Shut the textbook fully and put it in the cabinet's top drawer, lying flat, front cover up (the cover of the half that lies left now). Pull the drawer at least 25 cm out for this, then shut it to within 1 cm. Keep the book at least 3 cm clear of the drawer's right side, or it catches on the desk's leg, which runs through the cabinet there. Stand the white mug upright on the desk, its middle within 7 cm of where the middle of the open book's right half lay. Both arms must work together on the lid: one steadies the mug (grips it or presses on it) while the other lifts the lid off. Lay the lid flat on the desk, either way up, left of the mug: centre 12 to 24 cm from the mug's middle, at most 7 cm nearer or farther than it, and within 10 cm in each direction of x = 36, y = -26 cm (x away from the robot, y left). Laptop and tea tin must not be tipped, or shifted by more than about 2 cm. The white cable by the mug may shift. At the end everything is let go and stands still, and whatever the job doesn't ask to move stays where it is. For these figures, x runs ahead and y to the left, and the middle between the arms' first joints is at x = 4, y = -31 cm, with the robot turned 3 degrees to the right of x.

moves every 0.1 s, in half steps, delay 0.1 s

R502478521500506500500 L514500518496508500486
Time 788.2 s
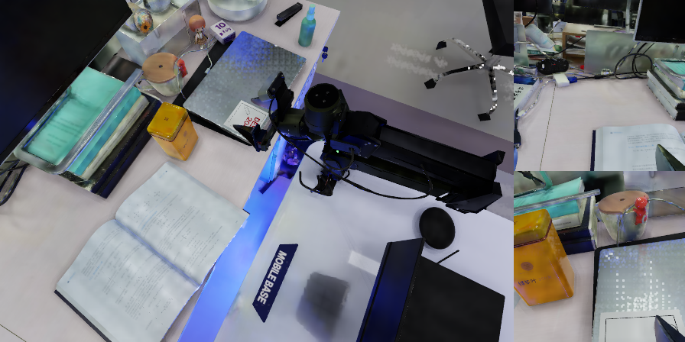C570 R487623335410524536541518589088 L418608209418511556555487583088

R506456542502514499500 L526500534488516499486
R505434554504518503500 L534498539484520499492
R500452531505510504500 L517496520489510501500
R506458533504510503500 L519498524489510501486
R512454545501514502500 L529498535485516501486
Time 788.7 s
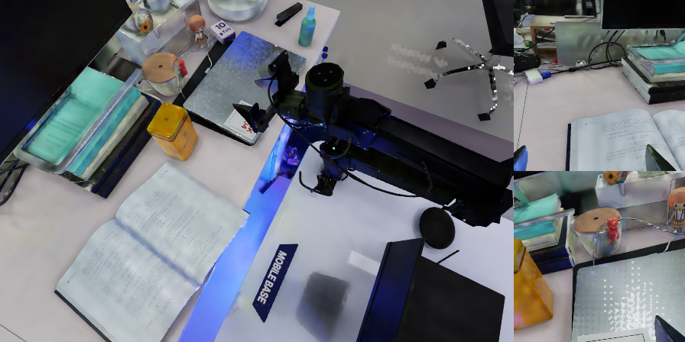C570 R489615344415526546551518584088 L425609218427516566566492575072

R512450545501514502500 L532496535485518501492
R520462544494516505500 L535504534482514500485
R530470550488520508500 L542510539479514499486
R543488550480522513500 L549522533479508499477
R550502544474520515500 L548530523481500498484
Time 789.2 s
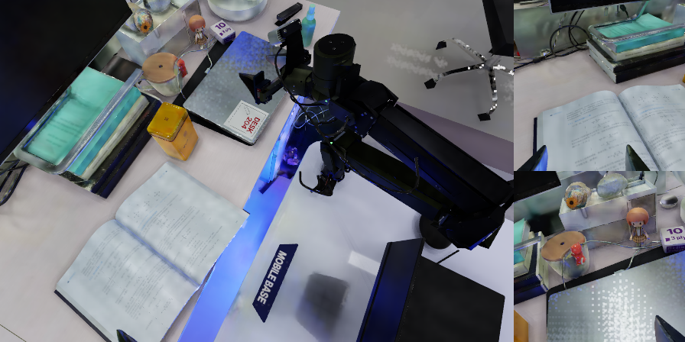C570 R495608357423526558564524573088 L436611229439526575578502563045

R548510536472518516500 L546542510483490498476
R546510533472516516500 L543548500486484498483
R531504520481510512500 L526534493491482500491
R531504520481510512500 L521540489493480499487
R540506529478514514500 L529550490493478499488
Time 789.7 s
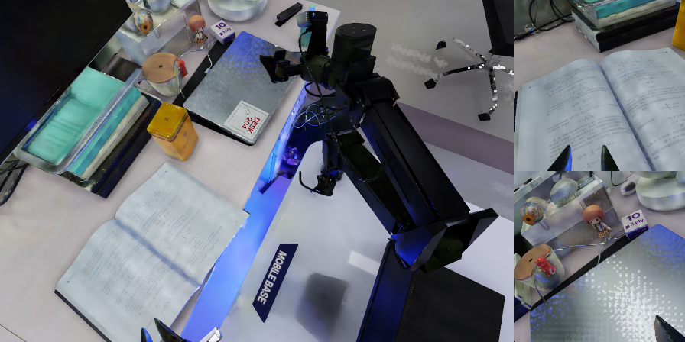C570 R507611366430530564570545556088 L448621232438537569576510564015

R532506524481512512500 L524538490496482500495
R532506522481512512500 L516538487502482499496
R541508531478514514500 L516548487503480501500
R531506525483512511500 L511540487501484502500
R532510522482510514500 L507538487506484504500
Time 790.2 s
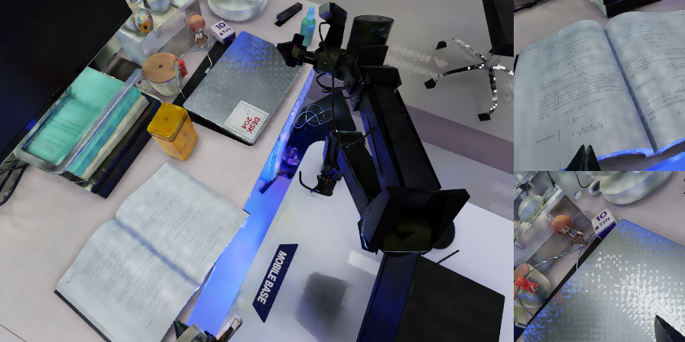C570 R517614373436536568571560536088 L454635229431543558569516570000

R544514529479512515500 L507548487507484505500
R535512525483508511500 L503538489505488506500
R532516522485506510500 L504534491509490504500
R541526526481506512500 L509542491507490505500
R538526526483504511500 L506540490505490506500
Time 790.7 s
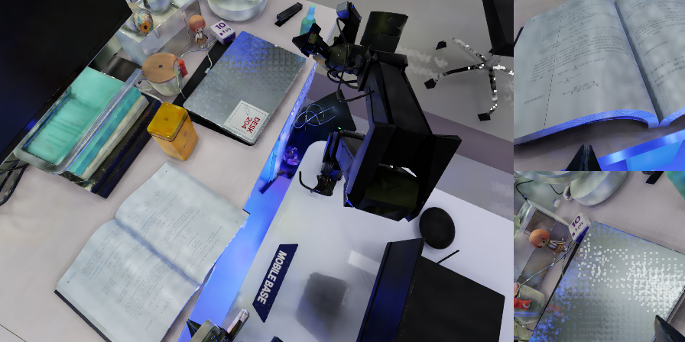C570 R527620380439541567567572517088 L457647226425541552562516577000

R536528522486502512500 L501516493506494504500
R541532524486500512500 L495500496
R544538525484500513500 L494496496
R541540524484500513500 L494496496
R540542522484500513500 L494494496496500506500
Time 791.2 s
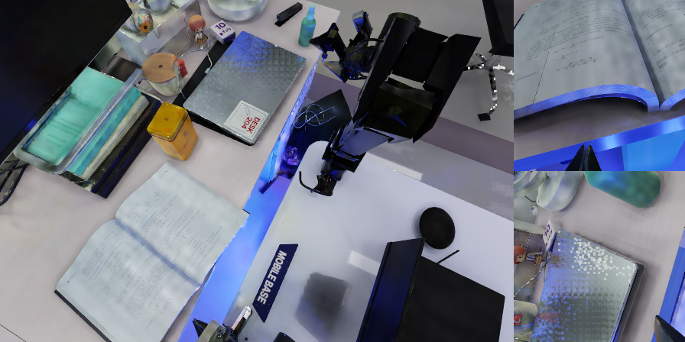C570 R538630386438546563560580501088 L458651226423539550559513580000

R543544523482500514500 L494494496496500506500
R539548523484496513500 L495494496496500506500
R533552521484496513500 L495494494496502506500
R530550518486496512500 L493494495496500506500
R525552519488494511500 L493496495
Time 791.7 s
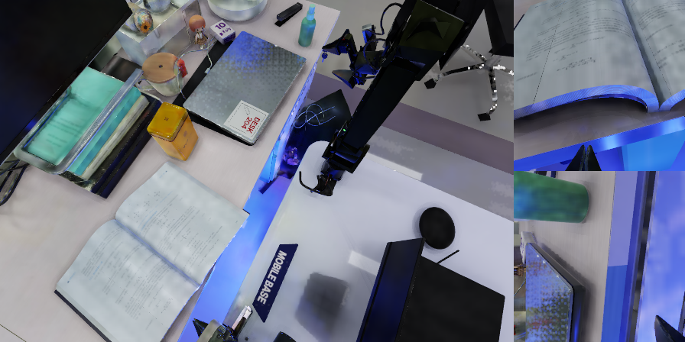C570 R549643392434550556552584486088 L458651226423539550559513580000

R521556519490492512500 L494496496
R517558516490492512500 L493494495
R512558514491490509500 L494494496
R508560516493488508500 L495494496
R506558512493488508500 L495494496
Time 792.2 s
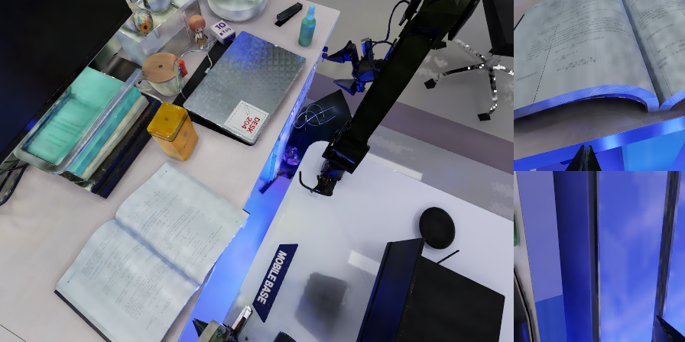C570 R555659397428551548547586480088 L458651226423539550559513580000

R501536506495492507500 L493496495
R497528504496494506500 L493496495
R498528505496494506500 L493496495
R497528504496494506500 L494496496
R496520502496494506500 L494496496
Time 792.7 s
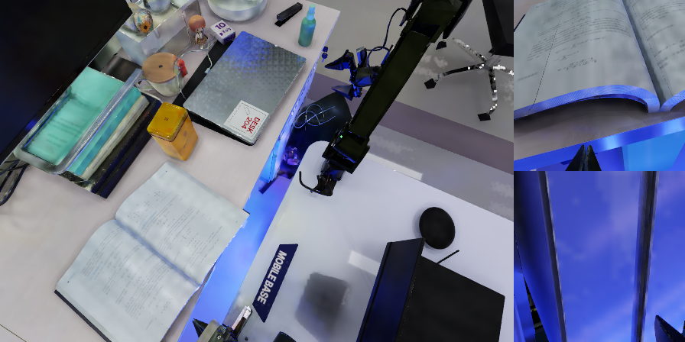C570 R557670400424550542546587479088 L458651226423539550558513580000

R496514502497496504500 L495496496
R496512500497496504500 L495494496
R496510502 L494494496496502505500
R497510499497496504500 L494494496
R497510499497496504500 L495496496496502506500
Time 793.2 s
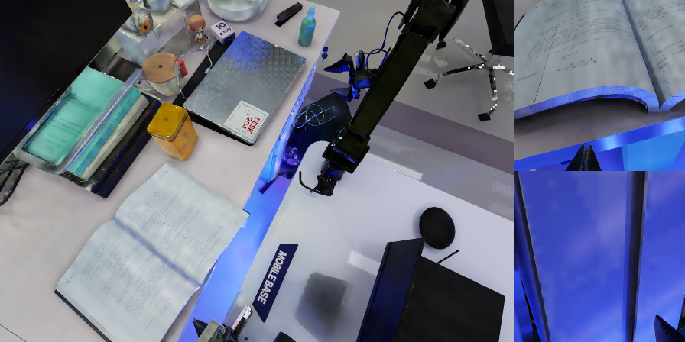C570 R558675401422549539545587480088 L458651226423539550559513580000

R496510497496496505500 L495496496496500506500
R495506496 L493496495
R495500494 L493496495
R494496496 L493496495
R494496496 L494496496
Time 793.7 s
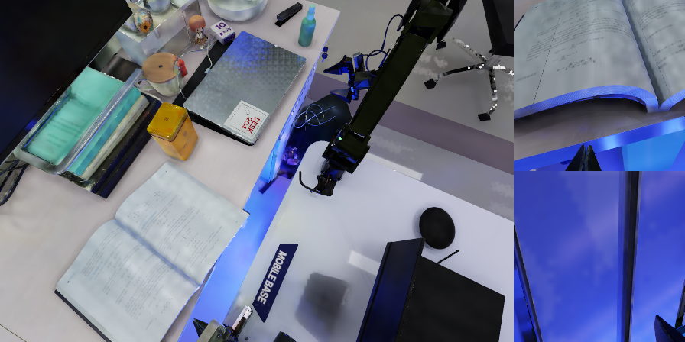C570 R558677402421549537545587479088 L458651226423539550559513580000

R495496496 L494496496
R495496496 L495496496
R495496496 L495496496
R495496496 L493496495496502505500
R495496496 L493494495
R495496496 L495496496
R496496497 L495496496498500505500
R497498499 L495496496498500505500
L494496496496500506500
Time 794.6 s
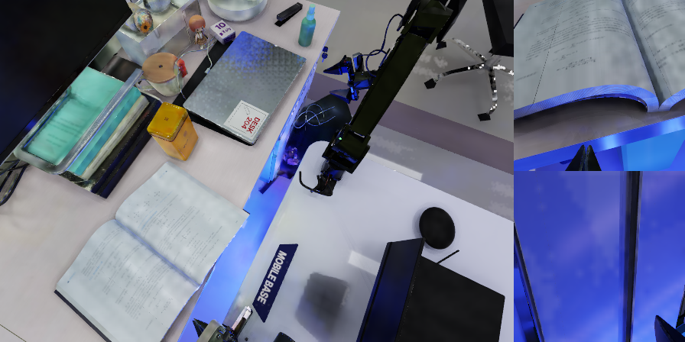C570 R557677401421549537544587479088 L458651226423539550559513580000

L493494495496500506500
L494494496496502506500
L494494496496502506500
L494494496496500506500
L495494496496500506500
L495496496496502506500
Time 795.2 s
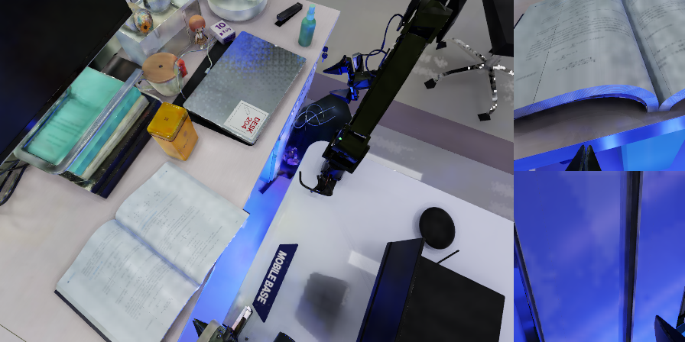C570 R557677401421549537544587479088 L458651226423539550559513580000

L493496495496502506500
L494496496
L494494496
L494494496
L494494496
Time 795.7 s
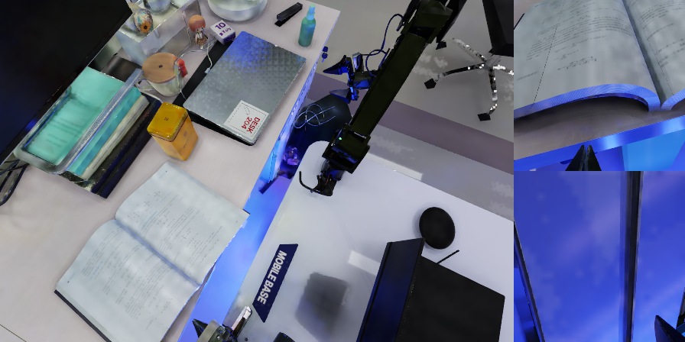C570 R557677401421549537544587479088 L458651225423539550559513580000

L495494498
L496494497
R480502508 L478496509
R458506519 L458498524498500505500
R448506529 L453496535499502507500
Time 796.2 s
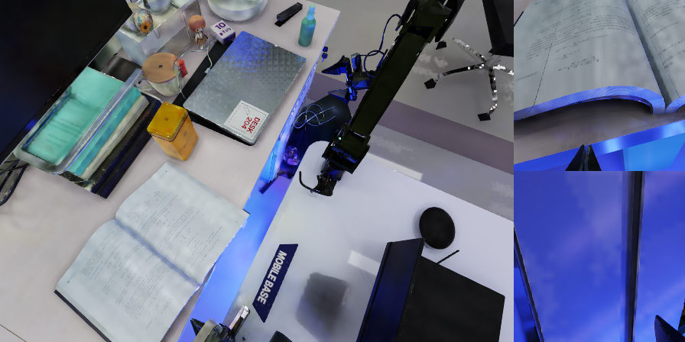C570 R554677401420549536544587478088 L456652226423541549558513580000

R449504533 L456494541498504510500
R459508530 L471472531496504509500
R465512527 L487456523496506506500
R482522518 L496448513496502509500
R496534509 L500446513498498510500
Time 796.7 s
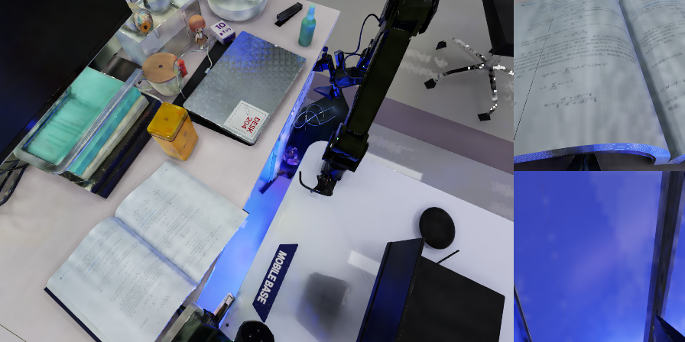C570 R543680407420549536544587479088 L449648233425541552561513578000

R507540501 L507450519497496508500
R512538501 L510452524500494509500
R536532491496502488500 L513456529504494507500
R558528477494504480500 L514458531505494506500
R580528463487504471500 L503454528503500501500
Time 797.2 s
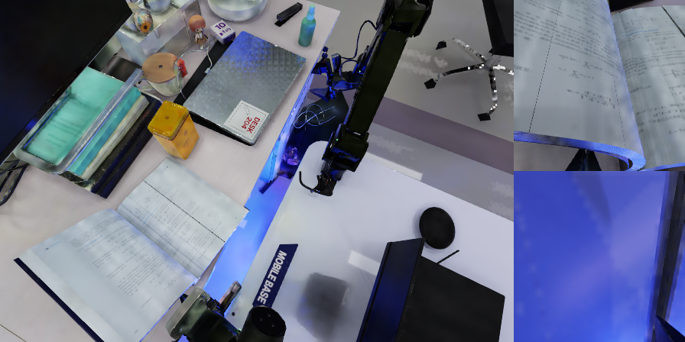C570 R542683407417543536539590482088 L453640240425542551561516577000

R594528456482504464500 L492452520501504493500
R600528453480502461500 L490456516496510488500
R573530467485502467500 L496476509492508493500
R571528468484500465500 L492484515489506492514
R581526465483498464500 L483482524489506488509
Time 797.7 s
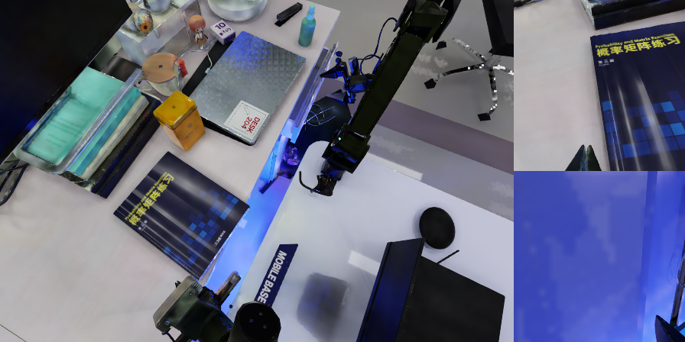C570 R557682401423553536547585476088 L454631245431546555565509575001

R593526457482498460500 L481472532492508484506
R579528462483500466500 L489482522493506490500
R583528460484500468500 L486494530491504491519
R586526458485498467500 L475498542487500489519
R595526453484496465500 L469494554487498484511
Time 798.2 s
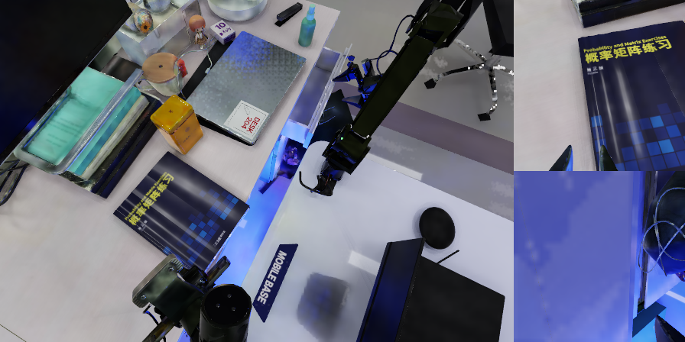C570 R569682396430563533557578472088 L450628253438557554568505573021

R580526459484498470500 L482496534490500489500
R582526458486498473500 L482500534490500489520
R588528457488496477500 L474500545487498489520
R595526453490496480500 L468498555487498484511
R578528460490498480500 L481500532490500489500
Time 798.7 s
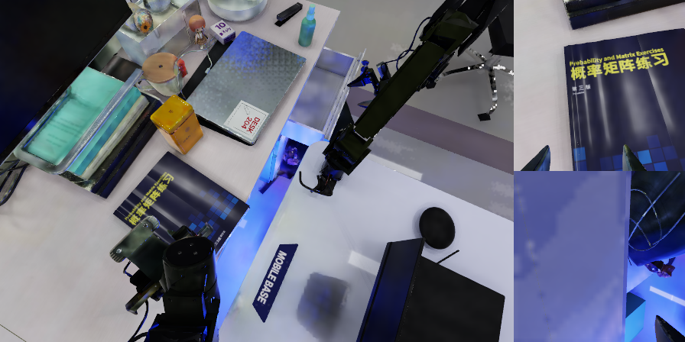C570 R582681390434568531562573471088 L444628265444567548567503574046

R582528458490498480500 L481500532490500489521
R586526458491496482500 L475500544488498486521
R591526453492494484500 L469498554487498484512
R576526461491496482500 L480500531490498489500
R580526459493496481500 L482500530490498489521
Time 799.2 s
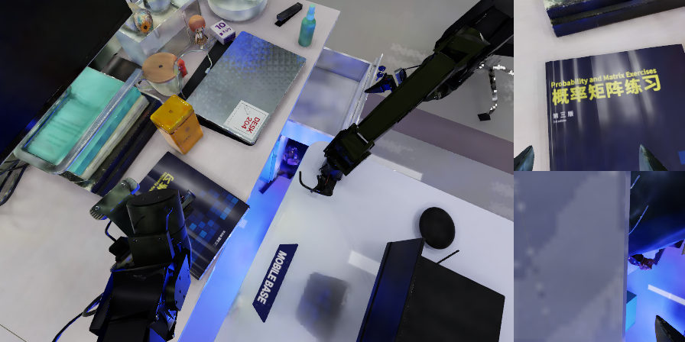C570 R596681384434569531562573470088 L439628276451576542566501575066

R584526457492496484500 L475498542488498486521
R589526454493496486500 L471498553486498482512
R572526461492496484500 L479500529489498488500
R572526461494496483500 L495504503493500495500
R571526463494496483500 L501502493
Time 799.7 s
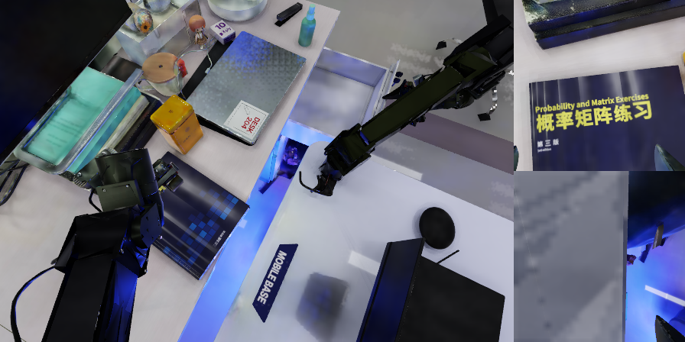C570 R609682378435570531562572469088 L434628285458583536565499576086

R563520465493496486500
R561512466493496486500
R542484476493496486500
R520456485495498489500
R504444491495498494500
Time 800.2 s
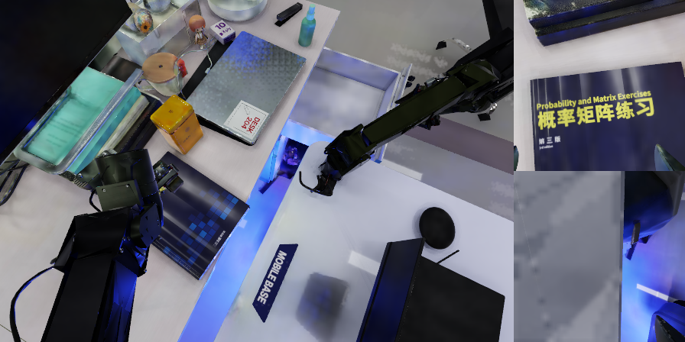C570 R619680373438573530566568469088 L434628284459584535565500576086

R487434497
R474432498
R472432499
R481452498
R483462498
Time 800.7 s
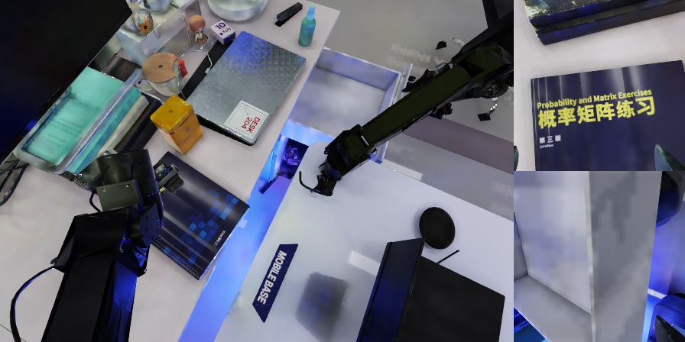C570 R616665374440574529568567470088 L434629284459584535565500576086

R483464498
R486462498
R488468499
R490474498
R490478498
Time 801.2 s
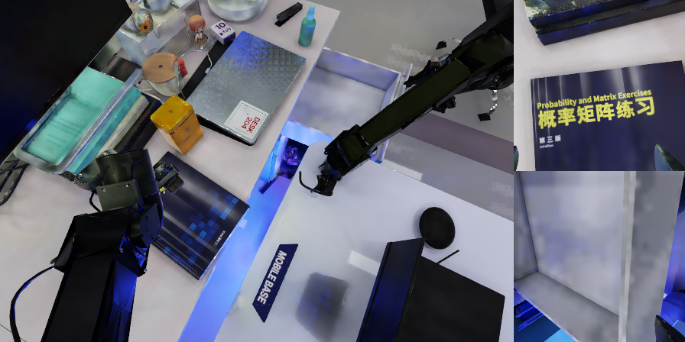C570 R613658374440574528568567469088 L434628284459584535565500576086

R490480498
R492482497
R493482499
R492480497
R495486498
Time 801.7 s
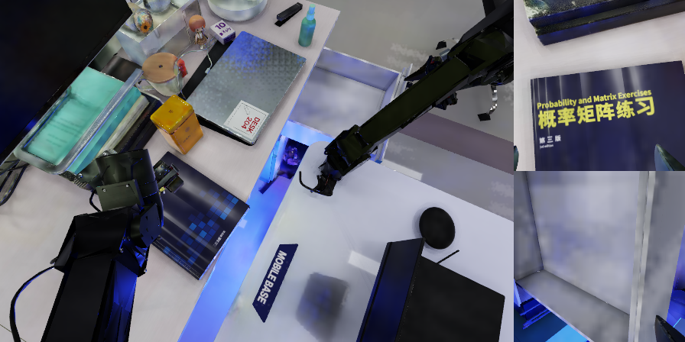C570 R611654374440574528568567469088 L434628284459584535565500576086

R498492496
R498496496
R498496496
R501496497
R501496497
R501496497
R501496497
R501496497
R501496497
R499496498
R500496496
R501498497
hold
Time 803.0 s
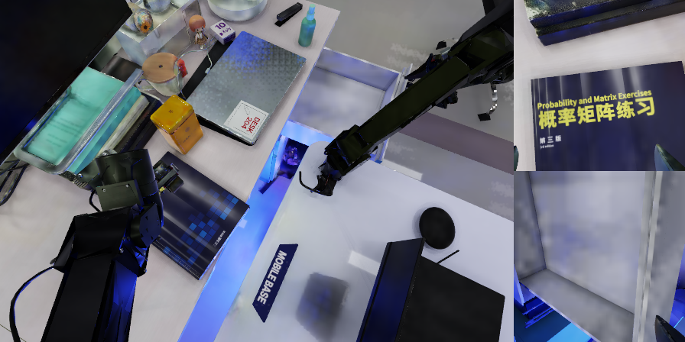C570 R611653374439574528567567469088 L434628284459584535565500576086

hold
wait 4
R477480498500506500500 L486514516499496498500
R455460500501512502500 L472528533497494495500
R446448508503516501500 L466544540495494494500
R465468511504512500500 L478538523495496494500
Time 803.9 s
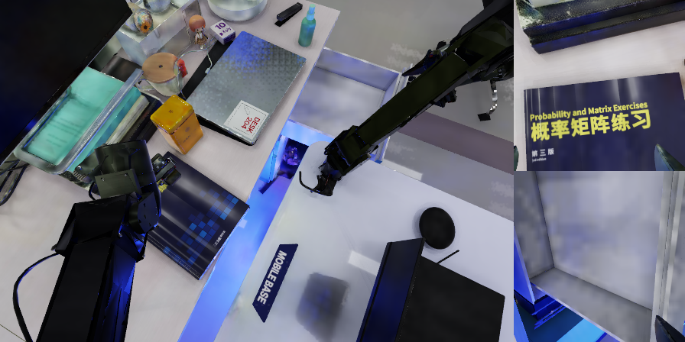C570 R605648373440574530565567465088 L431630289458584534563500577086

R464470509504512503500 L481534523496496493500
R456464507504514503500 L475536535495496491500
R445450510504516503500 L469546541495496489500
R465466511505512502500 L480538522494496492500
R464470509504514503500 L481536521496496493500
